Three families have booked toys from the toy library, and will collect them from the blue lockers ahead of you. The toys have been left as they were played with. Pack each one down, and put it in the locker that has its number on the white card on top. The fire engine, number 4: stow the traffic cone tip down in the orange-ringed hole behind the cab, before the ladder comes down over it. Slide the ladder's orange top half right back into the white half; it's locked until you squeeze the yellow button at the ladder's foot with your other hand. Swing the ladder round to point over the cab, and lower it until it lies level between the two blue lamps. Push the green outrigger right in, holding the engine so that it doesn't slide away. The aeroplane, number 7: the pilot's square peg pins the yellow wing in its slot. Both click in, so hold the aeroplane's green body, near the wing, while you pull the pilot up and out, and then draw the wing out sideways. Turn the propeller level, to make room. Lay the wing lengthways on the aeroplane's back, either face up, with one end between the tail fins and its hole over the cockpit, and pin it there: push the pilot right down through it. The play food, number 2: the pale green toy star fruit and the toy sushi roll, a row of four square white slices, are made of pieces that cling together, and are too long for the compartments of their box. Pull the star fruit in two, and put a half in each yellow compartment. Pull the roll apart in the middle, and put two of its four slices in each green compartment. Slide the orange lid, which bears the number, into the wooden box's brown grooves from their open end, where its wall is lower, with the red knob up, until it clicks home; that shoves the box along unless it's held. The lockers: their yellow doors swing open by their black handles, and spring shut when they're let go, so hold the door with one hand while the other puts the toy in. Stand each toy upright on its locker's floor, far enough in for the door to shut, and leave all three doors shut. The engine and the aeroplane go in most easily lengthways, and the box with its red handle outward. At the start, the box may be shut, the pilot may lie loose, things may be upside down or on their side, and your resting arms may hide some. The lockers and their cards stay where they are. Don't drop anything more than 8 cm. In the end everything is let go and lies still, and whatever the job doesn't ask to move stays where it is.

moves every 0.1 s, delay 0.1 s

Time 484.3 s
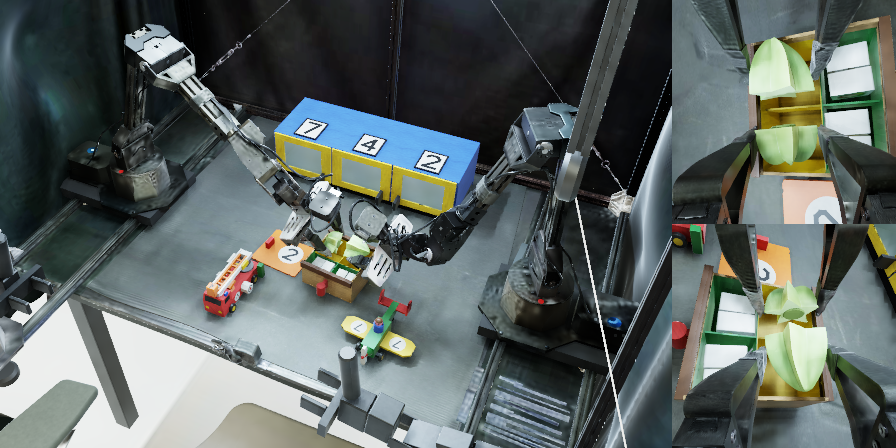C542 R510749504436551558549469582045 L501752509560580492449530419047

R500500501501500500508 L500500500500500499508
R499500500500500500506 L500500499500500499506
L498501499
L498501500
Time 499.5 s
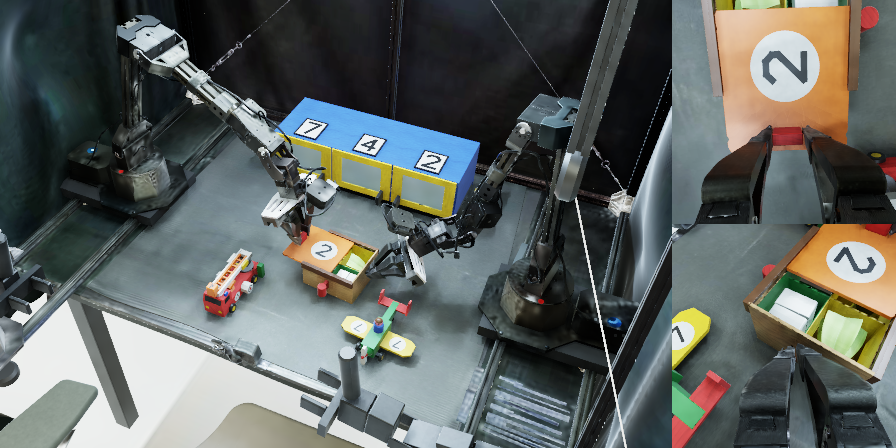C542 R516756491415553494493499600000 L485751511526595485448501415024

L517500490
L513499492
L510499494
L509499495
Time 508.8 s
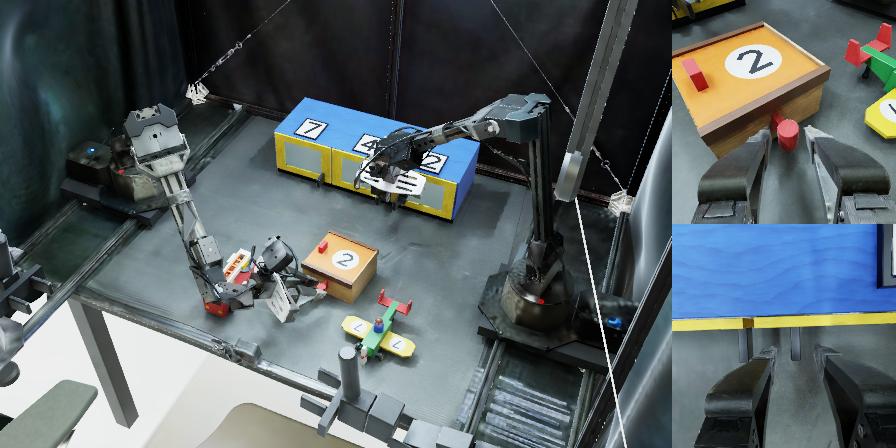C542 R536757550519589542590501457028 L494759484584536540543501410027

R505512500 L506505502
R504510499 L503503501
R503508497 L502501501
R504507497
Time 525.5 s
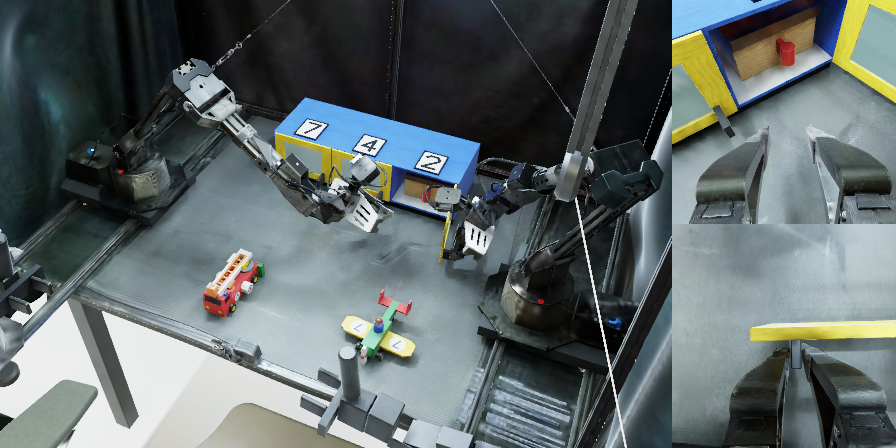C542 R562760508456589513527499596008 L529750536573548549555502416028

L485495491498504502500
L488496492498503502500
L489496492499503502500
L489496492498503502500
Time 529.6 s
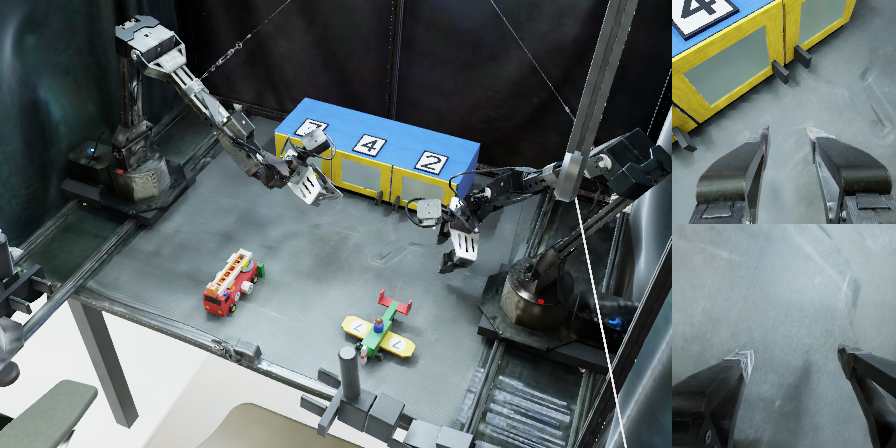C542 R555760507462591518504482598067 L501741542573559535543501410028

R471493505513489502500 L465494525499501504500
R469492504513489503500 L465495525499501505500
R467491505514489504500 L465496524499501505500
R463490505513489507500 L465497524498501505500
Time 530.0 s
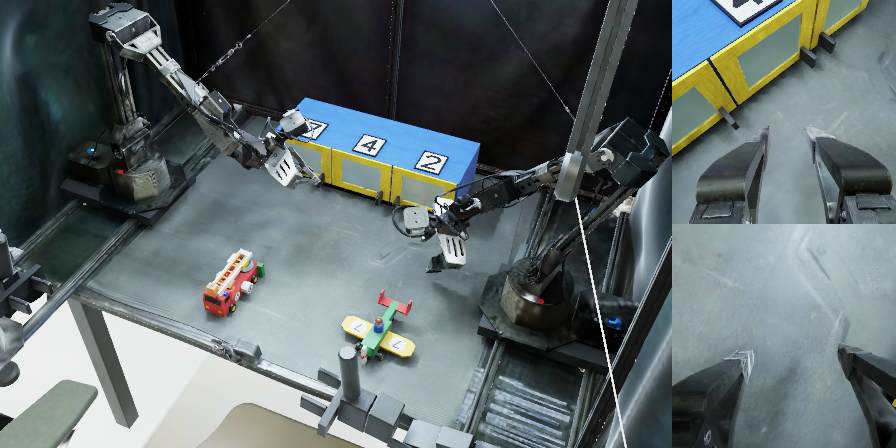C542 R546759508459587526493468594067 L487737550571562532540501409028

R459489504512489510500 L464497524498501505500
R457488504511490511500 L464498523499501505500
R456488503508493513500 L465498522499501505500
R455488503505494515500 L464498522499501505500
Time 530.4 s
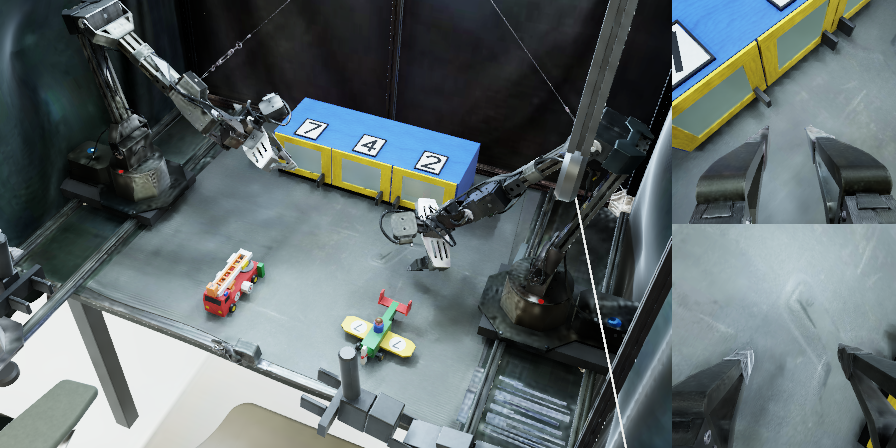C542 R534758509448580530486457589067 L474733558570565529537501407028

R454487503503495517500 L464498523499501505500
R456486502501493516500 L465498522498501505500
R458487500499493516500 L465499522498500506500
R459487501497493515500 L465498522498500506500
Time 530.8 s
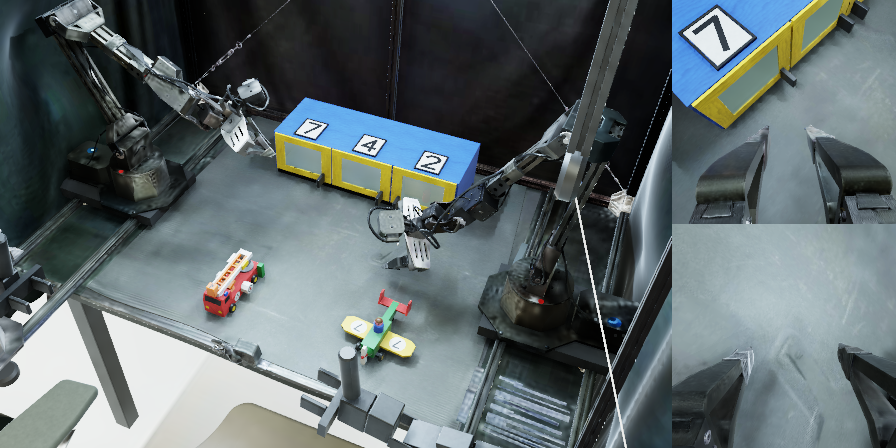C542 R521756509434570527489456589067 L462729565569568525534500406028

R458487502493493516500 L477502515499499505500
R456487502491492516500 L490506507499499503500
R455486501490489515500 L498508502500499503500
R456487500489487513500 L500508501501499503500
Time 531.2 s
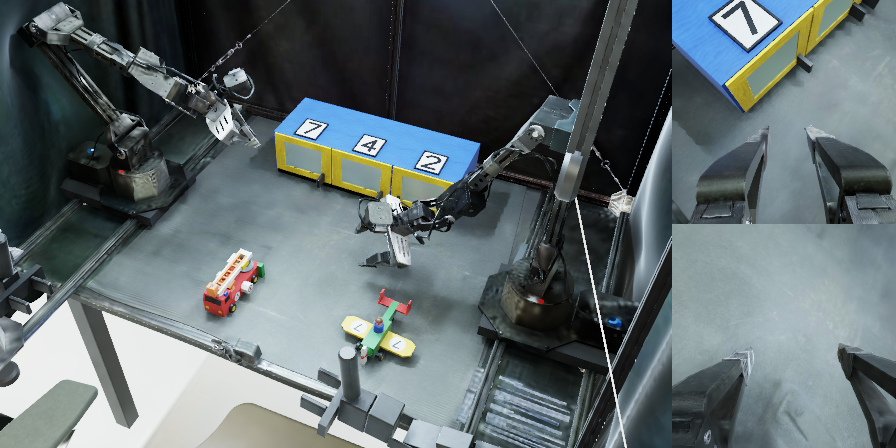C542 R510754509423562515490464593067 L456727568568569524534499406028

R458488500489484510500 L501508501501499503500
R460488500491483508500 L501507501501499503500
R461488499493481506500 L501505501
R461489499493480505500 L501503501
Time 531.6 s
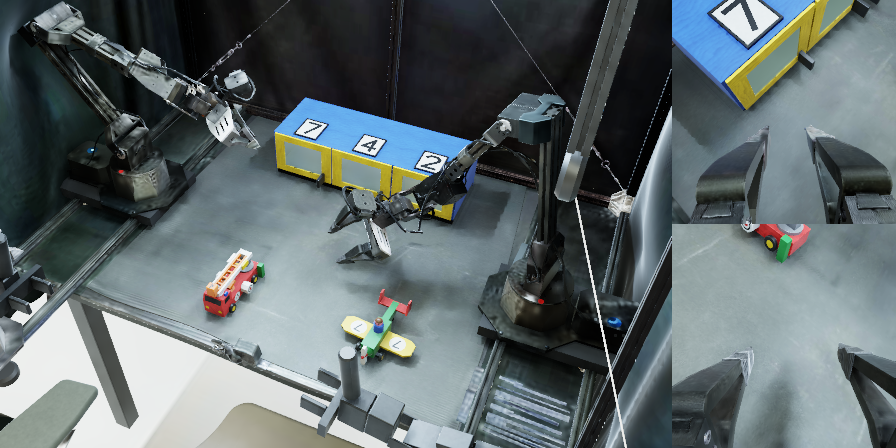C542 R497753509417556493476477595067 L456729568567570524534501406028

R461489499494478504500 L501502501
R463489500495477503500
R464489499496477502500
R464488500496477502500
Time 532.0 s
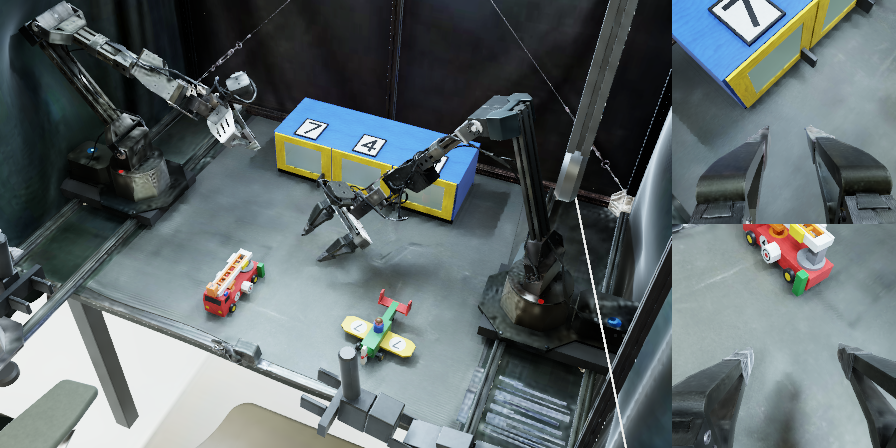C542 R484753508423553464451487586067 L456730569566571525535501406028

R464488499496476502500 L501498499
R463486499496476502500
R463486497496476502500
R464486495496476502500 L501498499
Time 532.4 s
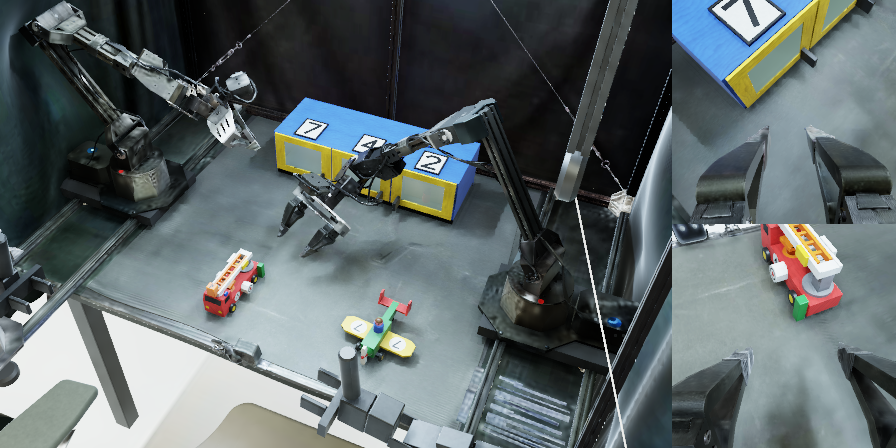C542 R474754509434550444432494574067 L456730569566571525535501406028

R464485495496477502500
R467483494496478502500
R477483496498485503500
R480483495499487503500
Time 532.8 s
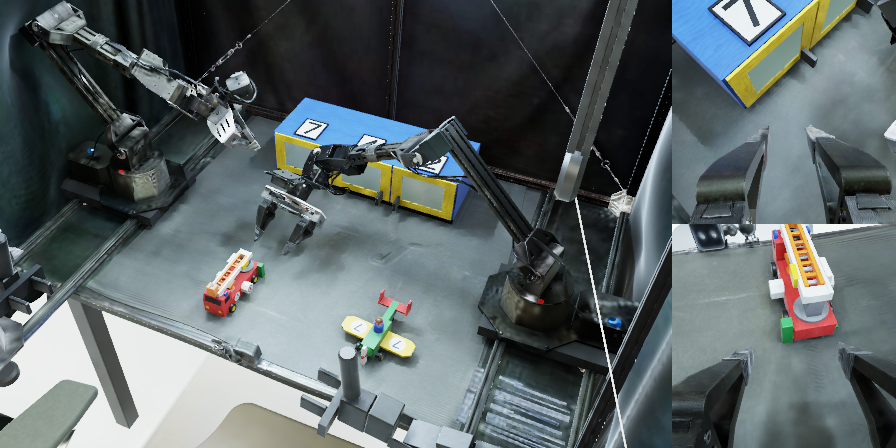C542 R464755509453546425415501553067 L456730569566571525535501406028

R480484495499488503500
R483482495500490504500
R487484493501494504500
R490486493502497504500
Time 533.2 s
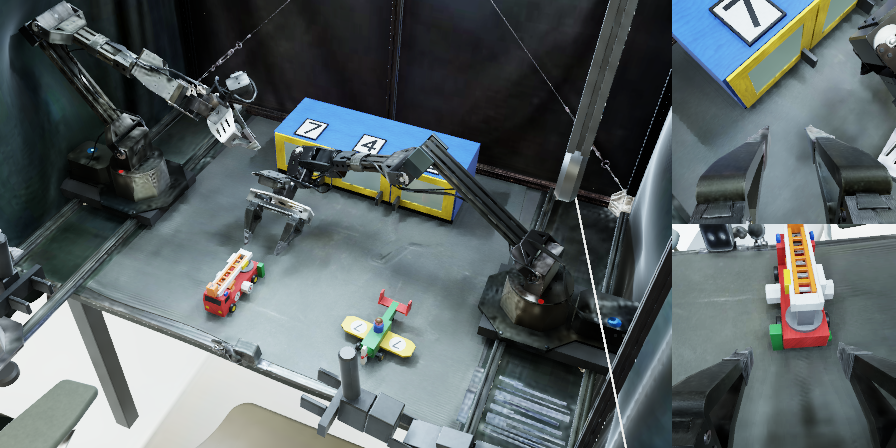C542 R460756508461544420411503545067 L456729569566571525535501406028

R491487493502498504500
R491487492502498504500
R490487492502498504500
R490487493502498505500
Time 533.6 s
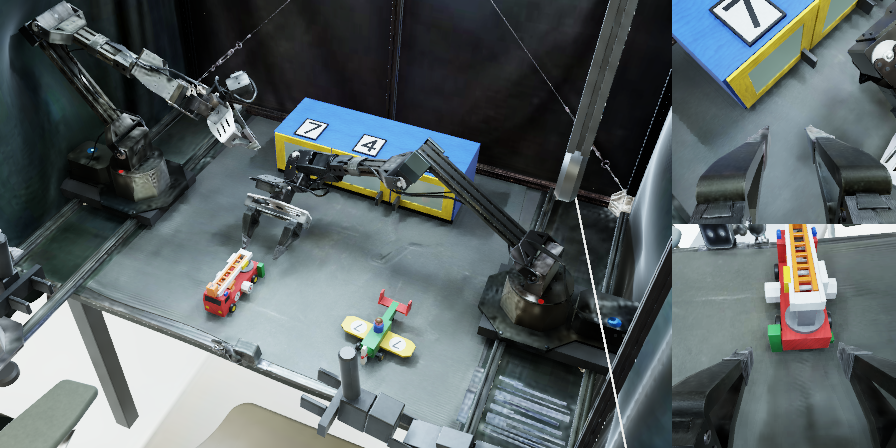C542 R459758507461544419410503544067 L456729569566571525535501406028

R491486493502498504500
R492484495502498504500
R492481496502498505500
R493480497502499504500
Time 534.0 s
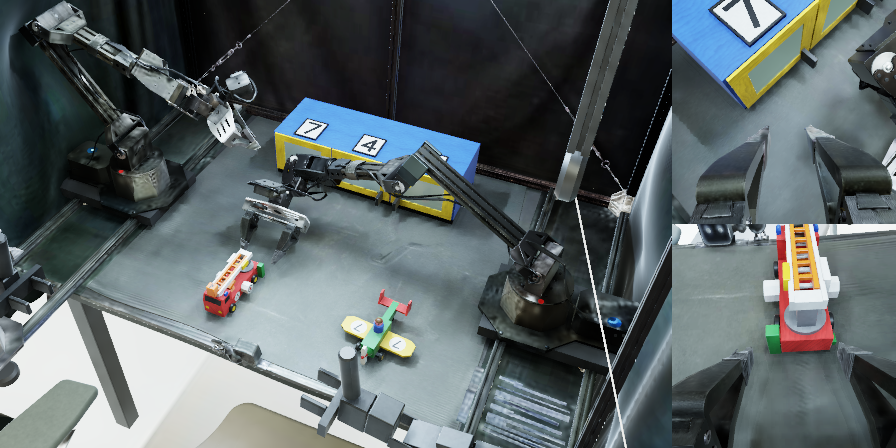C542 R458760506462544419410503544067 L456729569566571525535501406028

R493479497502499504500
R493480497502499505500
R494480497501499504500
R495482499501499504500
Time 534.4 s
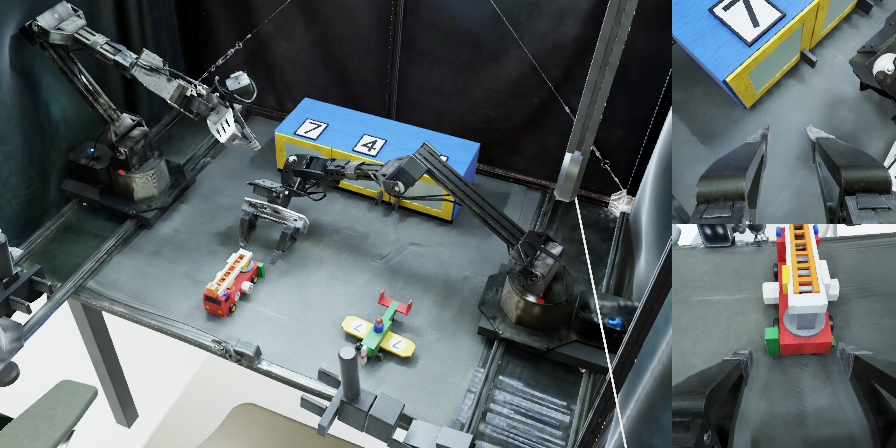C542 R458759505462544419410502543067 L456729569566571525535501406028

R497487499
R499493500
R500497500
hold
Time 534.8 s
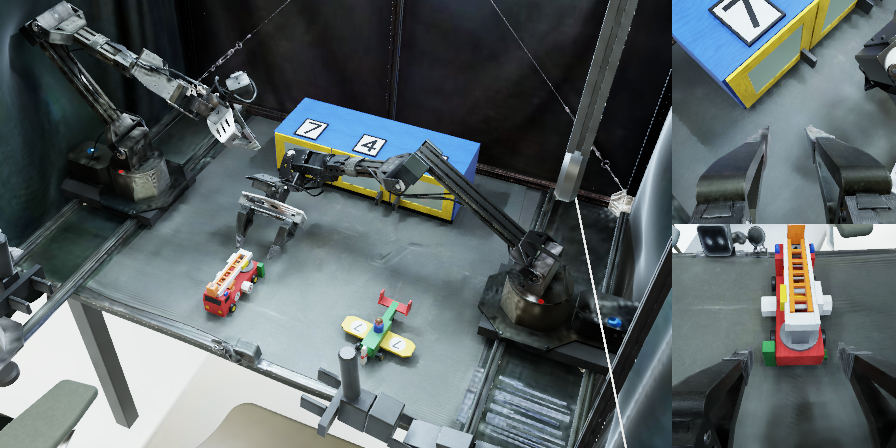C542 R457755505461544419410499543067 L456729569566571525535501406028

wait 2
R499505496
R497508493
R496509491
R498511491
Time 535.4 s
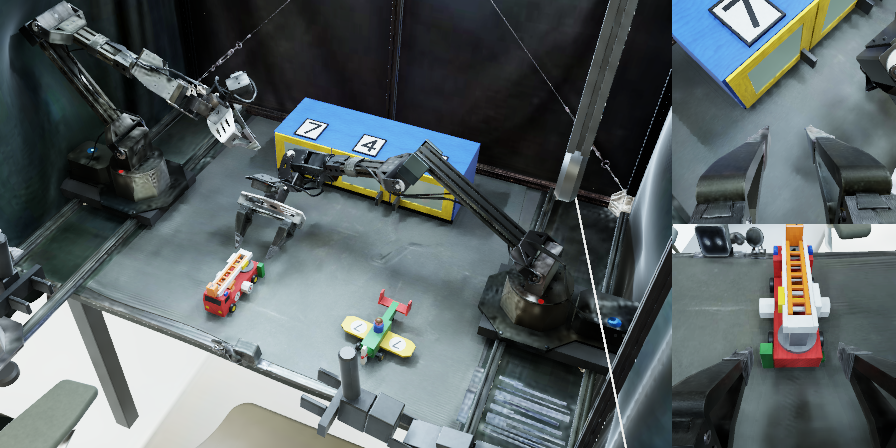C542 R456755505461544419410497543067 L456729569566571525535501406028

R500513492
R501515493
R501515495
R500517494
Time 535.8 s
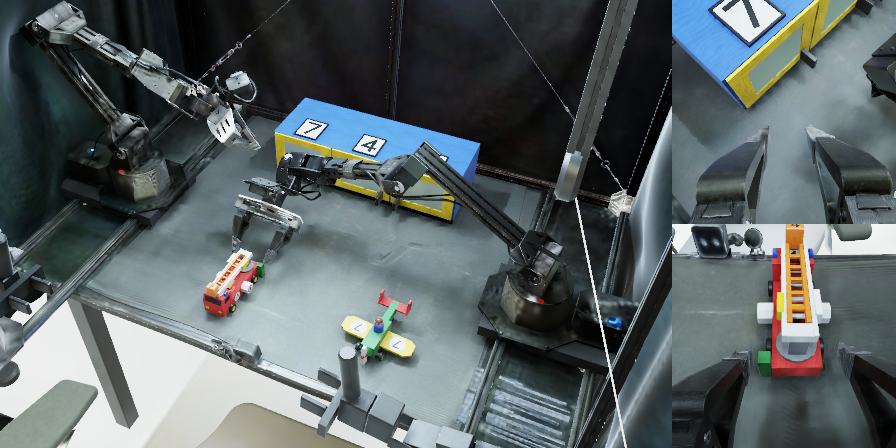C542 R454756503460544420410496543067 L456729569566571525535501406028

R501518493498500497500
R502516495498500497500
R503515498499500497500
R503515499499500497500
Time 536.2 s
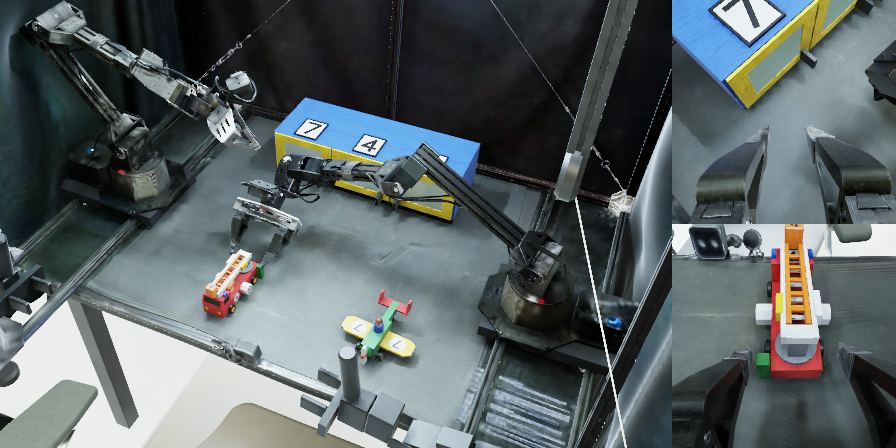C542 R454756502460544419410496543067 L456729569566571525535501406028

R504516498499500497500
R504515498499500497500
R502510498
R502507498
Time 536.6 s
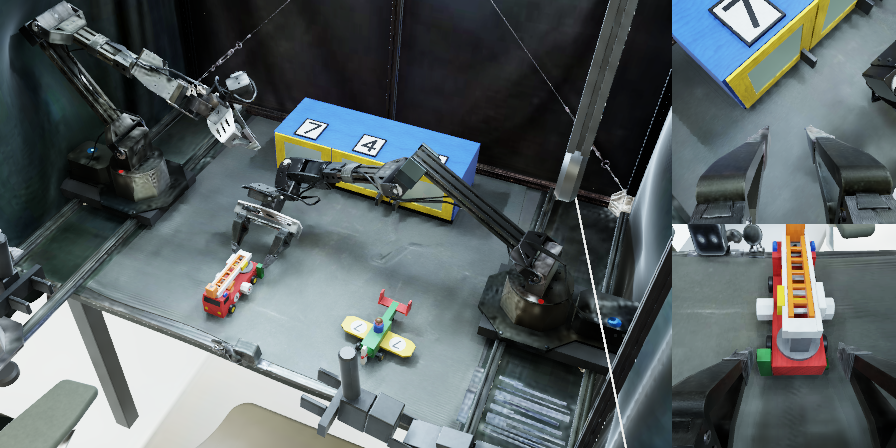C542 R454759501461544419410498543067 L456729569566571525535501406028

R501504498
hold
hold
hold
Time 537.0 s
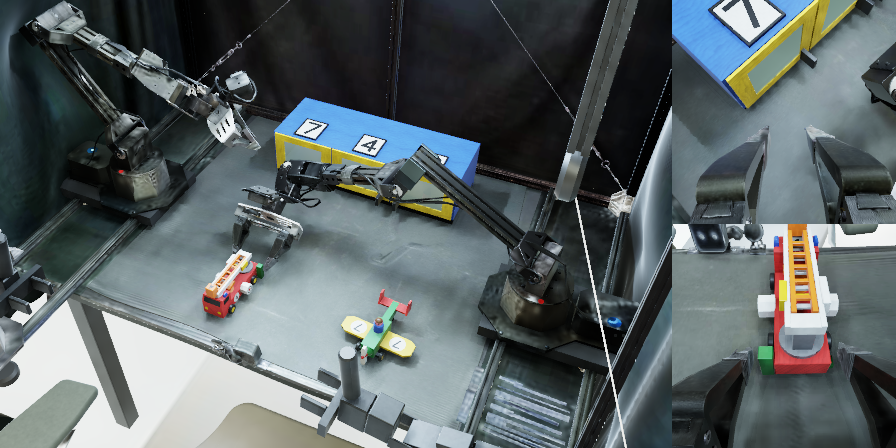C542 R454760501461544419410499543067 L456729569566571525535501406028

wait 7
R500500501500500500460
R500499500500500500460
R500500501500500500460
R500500501500500500460
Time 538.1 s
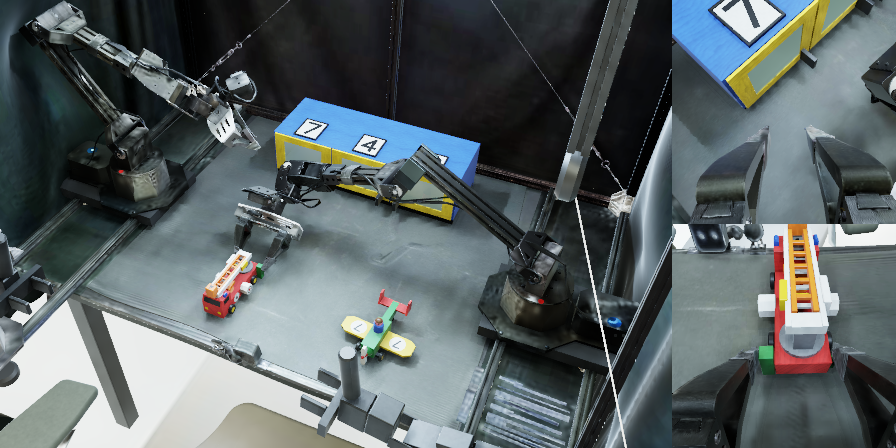C542 R454760501461544419410499543058 L456729569566571525535501406028

R500500501500500500460
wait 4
R500489500
R500478500
R502474498500506500490
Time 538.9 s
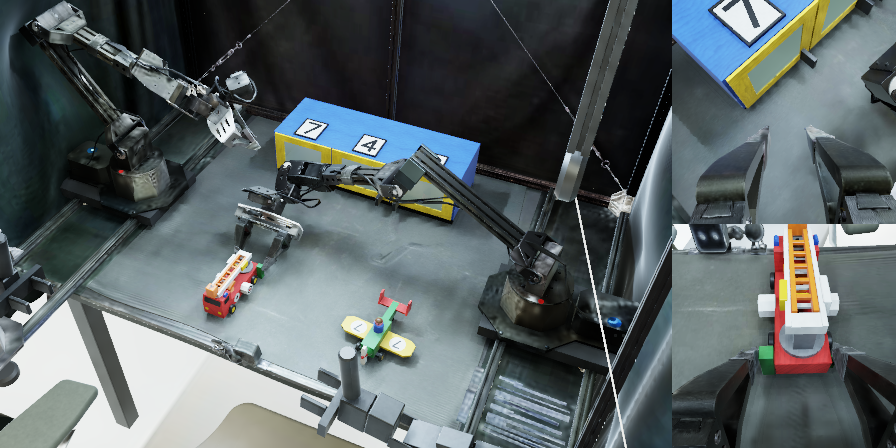C542 R455760501462544419409500543058 L456729569566571525535501406028

R503472497501511502490
R504474496502517503490
R505478495501521503490
R506482495501521503490 L514504497499496501500
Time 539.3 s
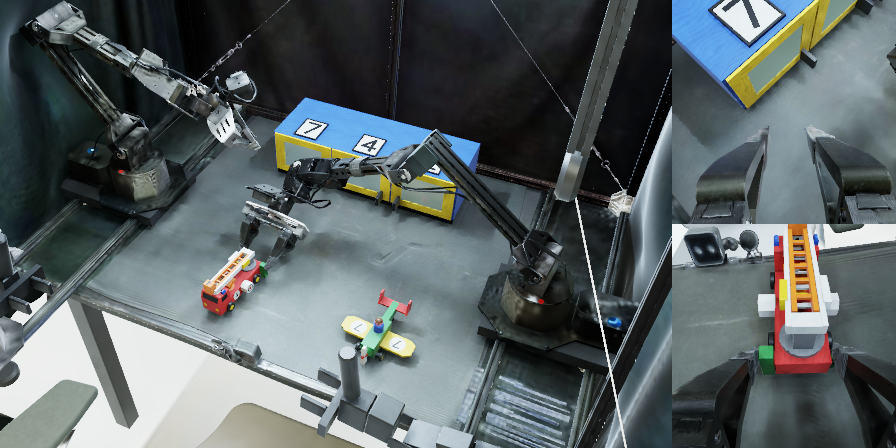C542 R457757499452545425416502554058 L456729569566571525535501406028

R506484494501520503490 L528508493497492503500
R505486495500517502490 L531509492498491503500
R505485495500517502490 L533509492498490503500
R506487494501517502490 L536509492497489503500
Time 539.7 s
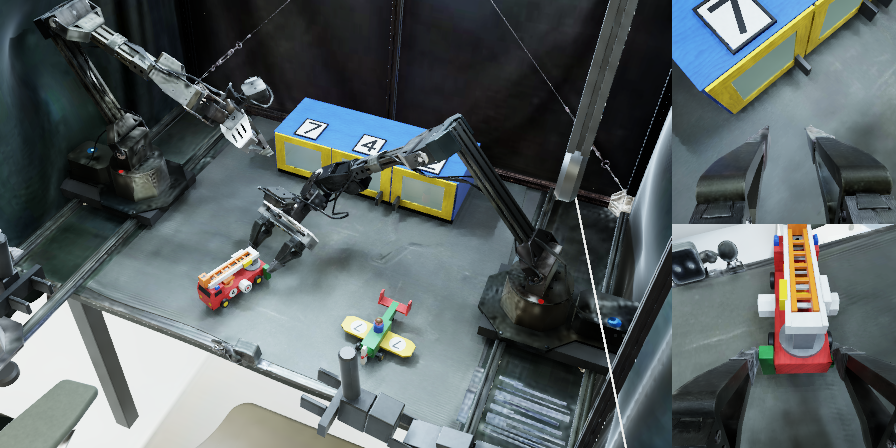C542 R459756497436545438430501572058 L464732566561574529543500410028

R505487495501516502490 L533508494497490503500
R506488495501516502490 L533507494497489502500
R507489494500517502490 L535507495497488502500
R507489496500516501490 L532506496497489502500
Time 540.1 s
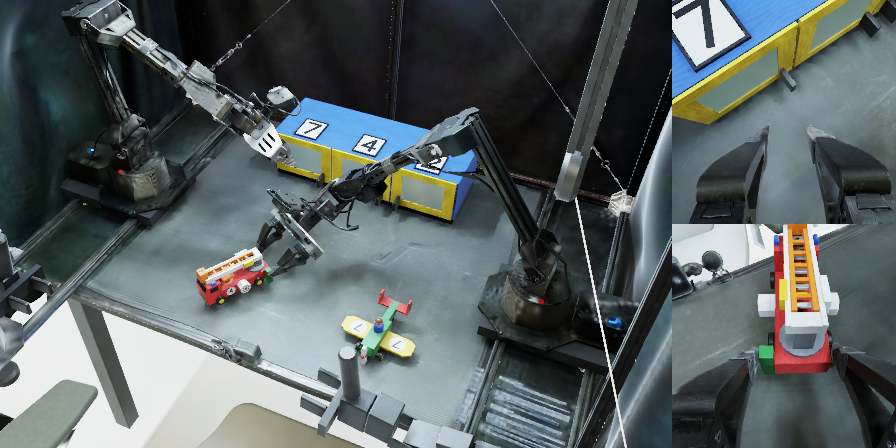C542 R461755496425545451446500584058 L476736562554577533553499415028

R507490495500516501490 L533505495497489502500
R508490495500517501490 L535506495496487503500
R508491495500515501490 L532505495496488502500
R508492494500516501490 L532505497497487502500
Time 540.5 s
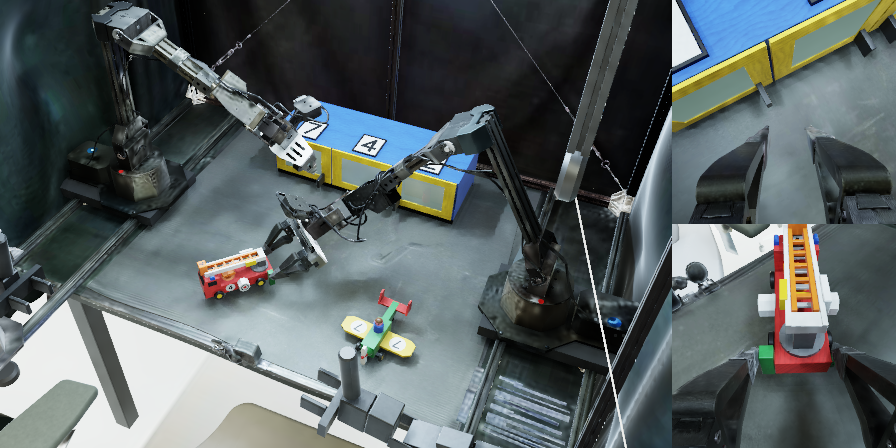C542 R464754494417545467463500593058 L488740558546581537563499422028

R509492494501517501490 L535505495496487502500
R508492495500515500490 L532504496496488502500
R508493495499515500490 L533502497496488501500
R509494496500515501490 L535503496496487502500
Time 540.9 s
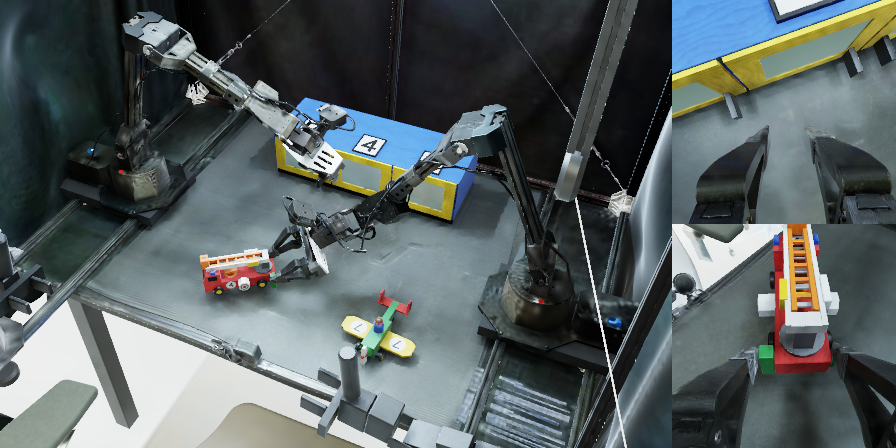C542 R466753492412545483481499598058 L500744555538584539573499432028

R509495496500514501490 L532501496497488501500
R509494495499514501490 L533500496497488501500
R510494495499515500490 L535501495496487502500
R509495496500512500490 L529499497496489501500
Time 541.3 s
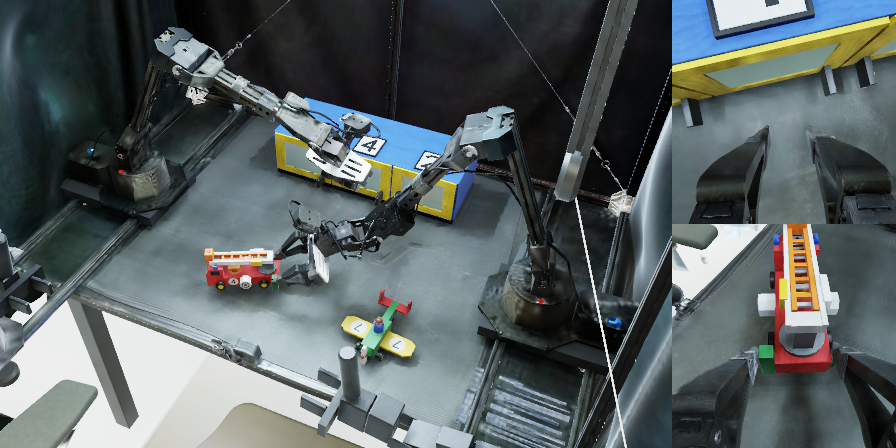C542 R468753491410544498498499600058 L511748551529586541581500442028

R509495494500513500490 L529499499496489501500
R510495494500515501490 L532499498496489501500
R511494493499517501490 L526505504497492501500
R511494493499518501490 L518510511499495500500
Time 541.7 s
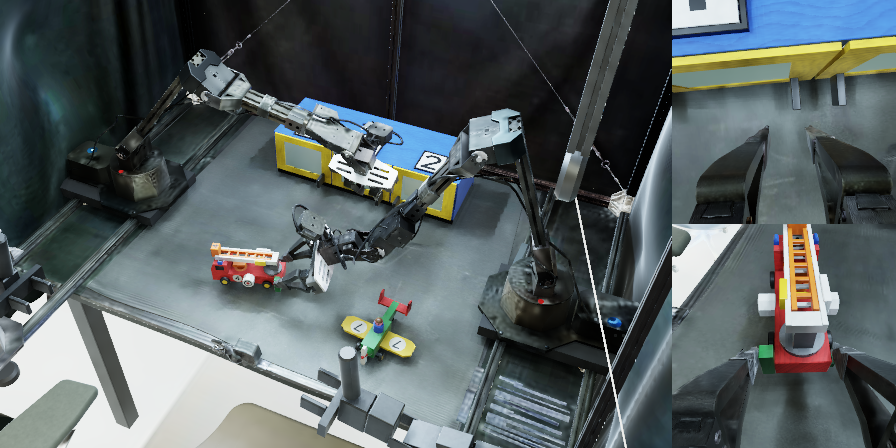C542 R470752489412545514515499599058 L522752548521589541588502452028

R512494493500519501490 L511503511499497498500
R513494494500520501490 L506494509
R513494493500521501490 L504488507499499497500
R514493493500522501490 L503486504
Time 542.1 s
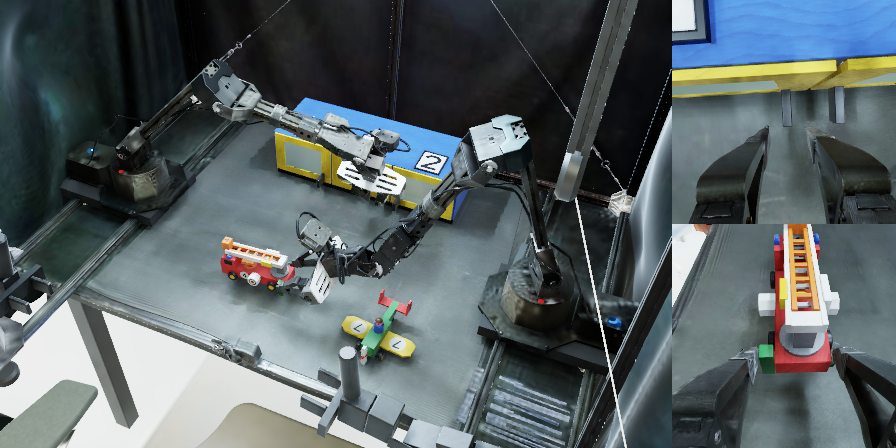C542 R474752487418545534538499593058 L524757550519589541589503454028

R512492493500523502490 L503486506
R510493493500523502490 L502485505
R506495495501515501490 L502486505
R506498495501513500490 L501488504
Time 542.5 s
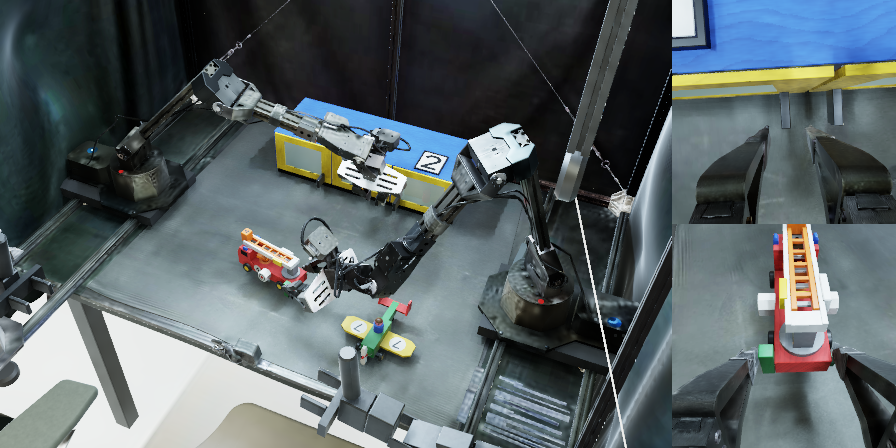C542 R479751484429545554561500579058 L525757550519589541589501455028

R505498496501513500490 L501491501
R505497495502513500490 L500497500
R505496494502513500490
R504496494502512500490
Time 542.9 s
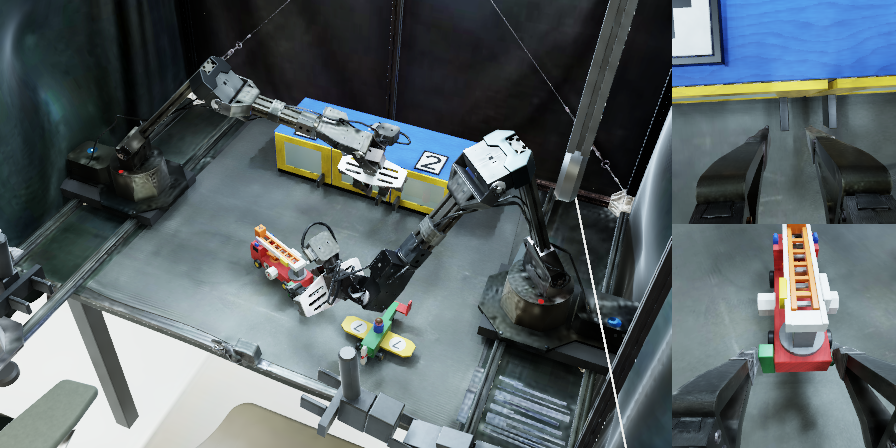C542 R482751483440546566574500567058 L525754551521589541589500455028

R504496495502512500490
R503497495501509501490
R501497497501505501490
R498497498
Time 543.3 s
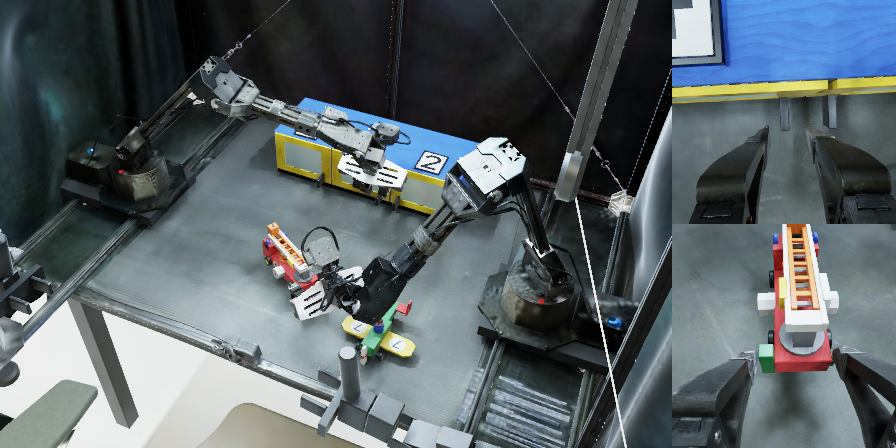C542 R485750482451546574584501555058 L525754551521589541589500455028

R497497499
R496497498
R497498499502498500490
R496497499502498500490
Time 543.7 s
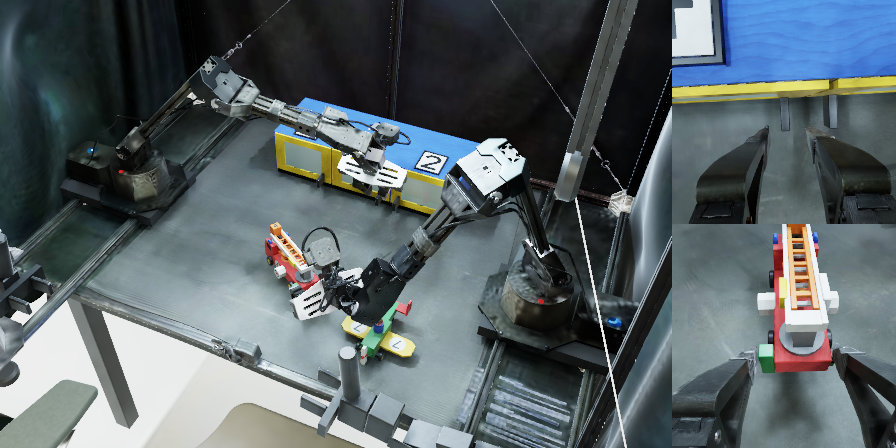C542 R485750482452546575584501554058 L525754551521589541589500455028

R497497499
R498499498
R498499499
hold
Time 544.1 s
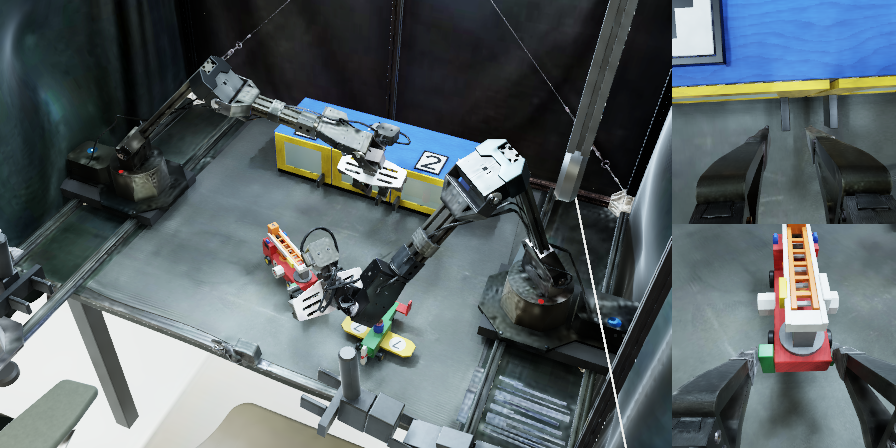C542 R484750481451545575583500555058 L525754551521589541589500455028

hold
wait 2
L501504502
L502508505
L501512506
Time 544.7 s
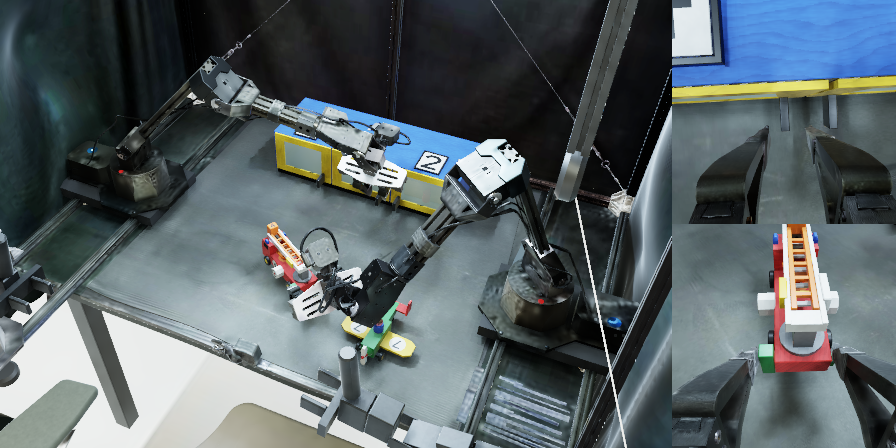C542 R484750481450545574583500555058 L526754551521589541589500455028

L501511506
L500514505
L500515504
L499517505
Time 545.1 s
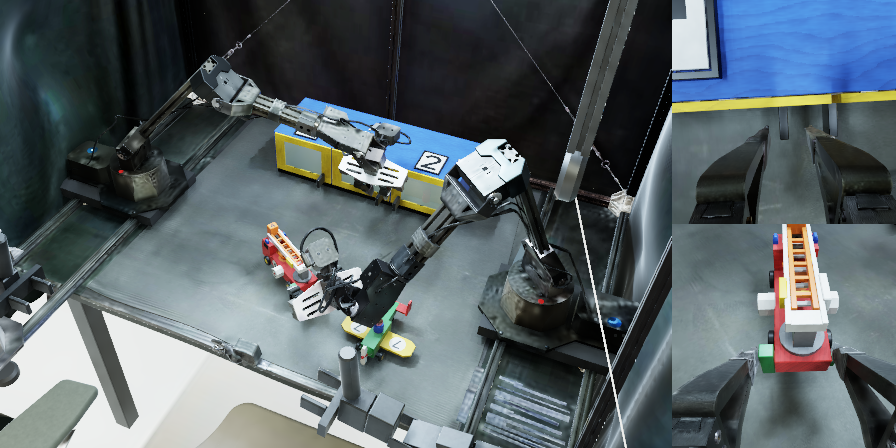C542 R484750481450545574583500555058 L527755553522589540589498455028

L499517505
L499515504
L498513502
L499510501
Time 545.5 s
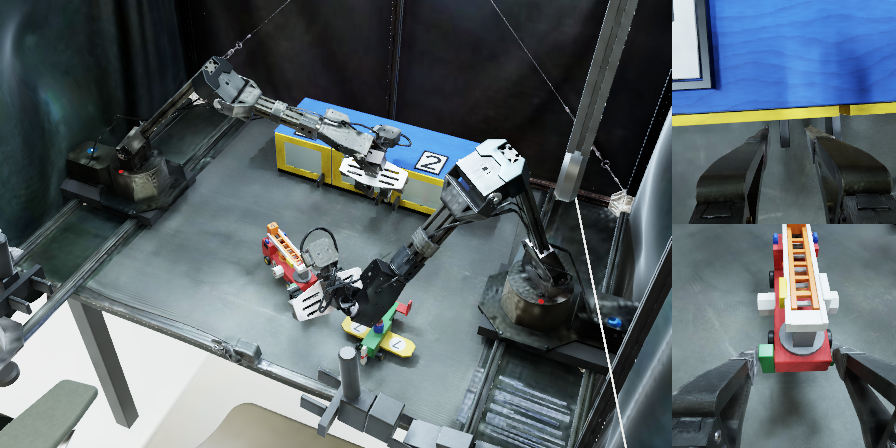C542 R484750481450545574583500555058 L527758554522589540589499454028

L498510501
L498510501
L498509501
L498508501
L499504501
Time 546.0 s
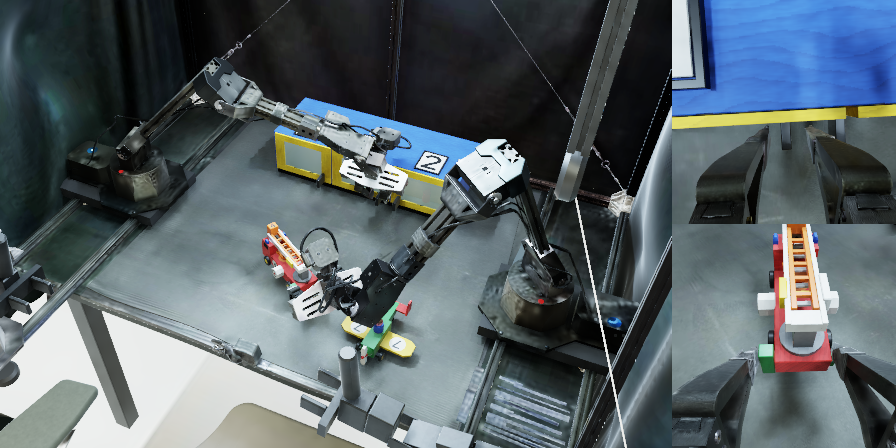C542 R484750481450545574583500555058 L527759554521589540589499455028

L500502501
hold
hold
hold
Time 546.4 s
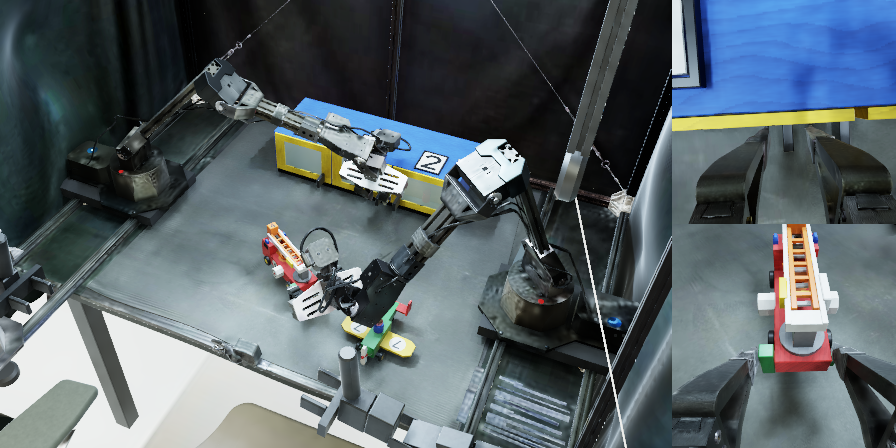C542 R484750481450545574583500555058 L526760554521589541589500455028

hold
L501500500500499500478
L501499499500499500478
L501497499500500499489
L501497500
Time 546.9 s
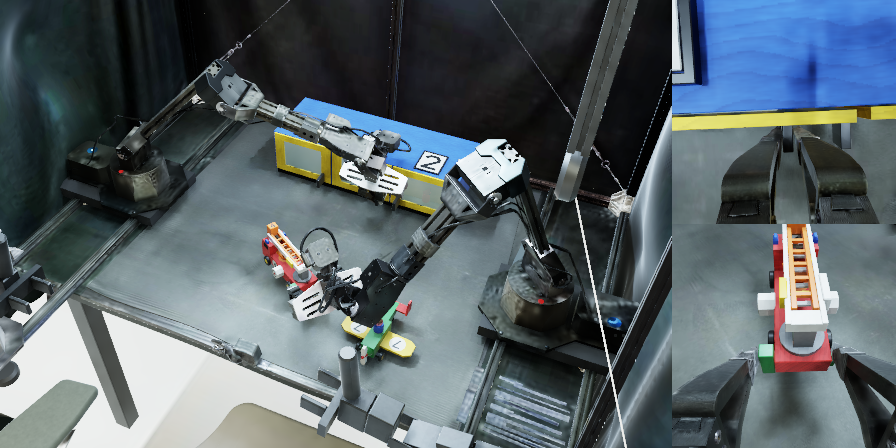C542 R484750481450545574583500555058 L526761554520589541589500455008

L501497500
L501497500
L501498501
L501498501
hold
L501498500
L501497500
hold
L501498500
L500498501
L500498500
L500498500
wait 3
L500498499
hold
L495498493501508500500
L490498485500515500500
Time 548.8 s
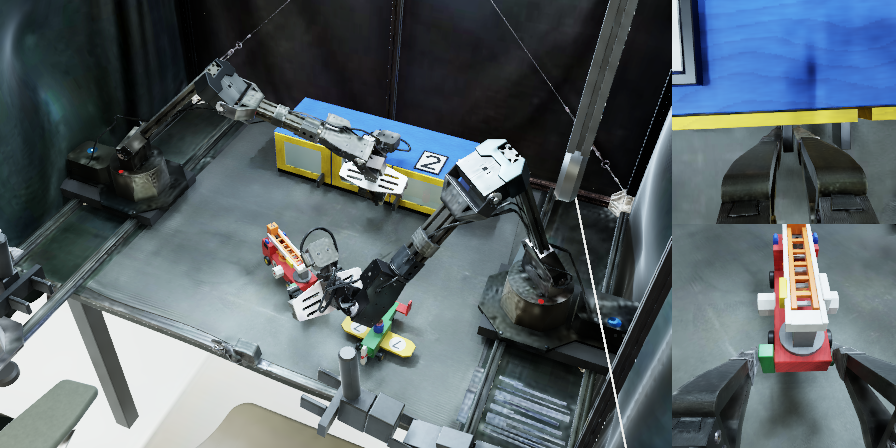C542 R484750481450545574583500555058 L526761554521589541589500454008

L486499481500521501500
L484499481501522501500
L482499482501522500500
L481499482501523500500
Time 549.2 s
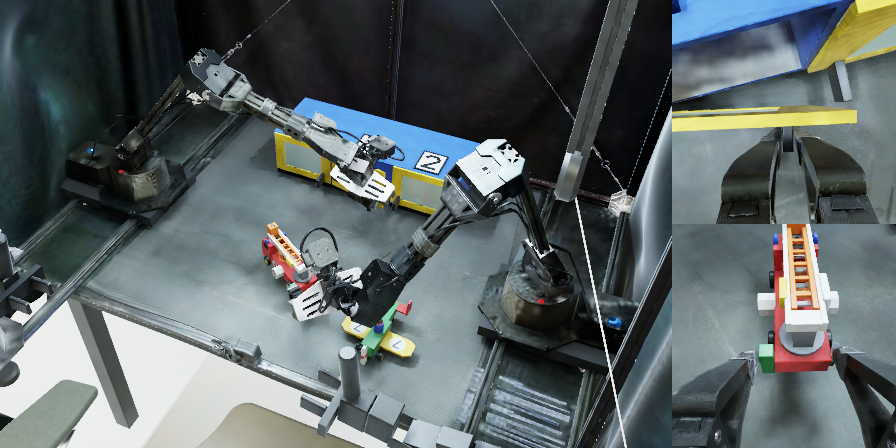C542 R484750481450545574583500555058 L521761548529589535576500435008

L480499483500523500500
L479499485500523500500
L478500487500523500500
L476500489500522500500
